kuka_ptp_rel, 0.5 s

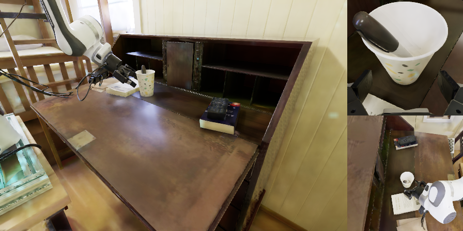R joints -27 19 39 -140 -100 123 148, 530 -23 48, 48 -63 -60, -79 -61 0, 84. Camera 72 -672 284, 65 60 -47, 68 -73 0

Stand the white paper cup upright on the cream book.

PTP_REL {A1 -1.08, A2 1.29, A3 -2.23, A4 1.38, A5 -2.92, A6 1.45, A7 -0.32}
